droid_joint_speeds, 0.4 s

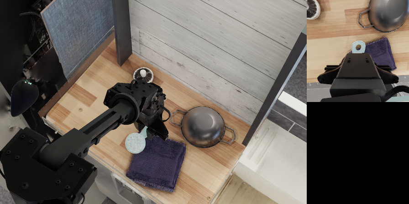R joints 6 11 28 2 51 9, 290 30 58, 0 -1 -100, -9 -100 1, 21. Camera 32 -173 862, 35 26 -90, 59 -81 0

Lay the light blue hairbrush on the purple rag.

[-0.28, -0.05, 0.22, 0.01, -0.16, -0.28, 1.00]
